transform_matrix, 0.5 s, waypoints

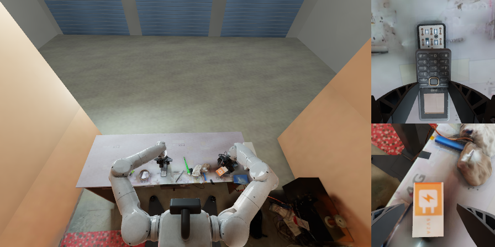R 418 -313 74, -17 26 -95, 84 54 0, 79. L 464 174 49, 0 0 -100, 6 100 0, 51. Camera -43 8 1246, 62 -1 -78, 0 -100 1
right matrix: -0.519 0.839 -0.166 0.418 0.796 0.545 0.264 -0.313 0.312 0.005 -0.950 0.074; gripper: 0.079
left matrix: -0.998 0.058 -0.003 0.464 0.058 0.998 -0.002 0.174 0.003 -0.003 -1.000 0.049; gripper: 0.051

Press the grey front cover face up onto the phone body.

right matrix: -0.519 0.839 -0.166 0.418 0.796 0.545 0.264 -0.313 0.312 0.004 -0.950 0.074; gripper: 0.080
left matrix: -0.999 0.045 0.003 0.444 0.045 0.999 0.003 0.174 -0.003 0.004 -1.000 0.046; gripper: 0.010
